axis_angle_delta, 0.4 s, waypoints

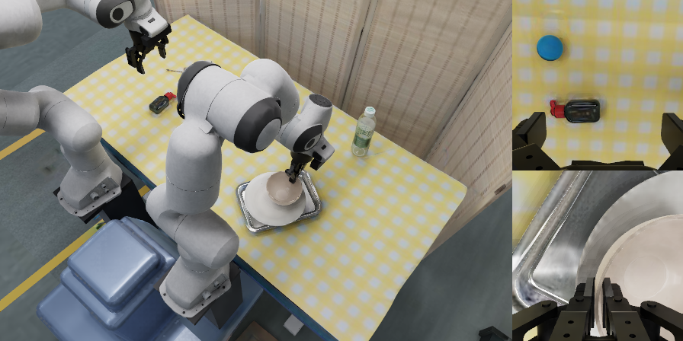R 409 -273 56, -25 0 -97, -97 -1 25, 5. L 325 251 312, 0 -2 -100, -100 -2 0, 85. Camera -200 -613 1207, 41 34 -85, 64 -77 0

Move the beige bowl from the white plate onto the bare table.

right position: -0.3 0.3 2.3; rotation: 0.22 -0.95 -0.22 0.4; gripper: 0.0
